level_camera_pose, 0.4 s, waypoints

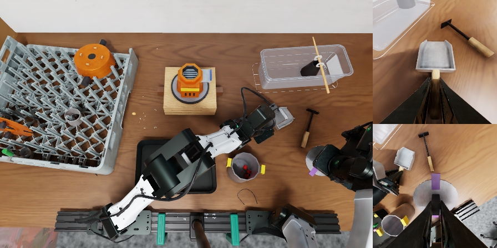R 381 617 103, 16 95 28, 79 5 -61, 14. L 296 768 269, 69 64 35, 46 -1 -89, 14. Camera 789, 0 94 33, 100 0 0
R595654276516595528579505439014 L574692317569564535546499411014

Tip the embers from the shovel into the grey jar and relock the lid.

R595654276516595529579505439000 L573689317568564534545499411035
